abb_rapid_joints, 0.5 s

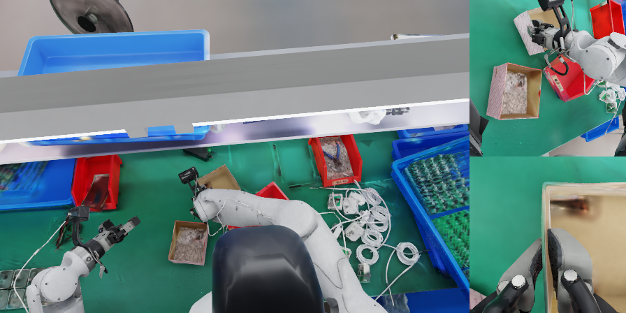R joints -1 -102 -32 -55 33 38 20, 514 136 79, 51 22 -83, 41 -91 1, 3. L joints 112 -50 -141 -131 -13 14 -69, 344 333 363, 70 -53 -48, -9 -73 67, 120. Camera 69 24 1305, 43 -3 -90, -10 -100 -1
T_ROB_R: MoveAbsJ [-1.3,-102.1,-32.1,-55.2,33.1,38.0,19.9], vmax, fine, tool0;
T_ROB_R: g_MoveTo 2.5;
T_ROB_L: MoveAbsJ [111.9,-50.3,-141.3,-131.1,-13.3,13.8,-69.5], vmax, fine, tool0;
T_ROB_L: g_MoveTo 120.2;

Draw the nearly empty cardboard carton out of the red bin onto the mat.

T_ROB_R: MoveAbsJ [-3.8,-103.1,-33.3,-52.3,32.3,36.7,18.9], vmax, fine, tool0;
T_ROB_R: g_MoveTo 0.0;
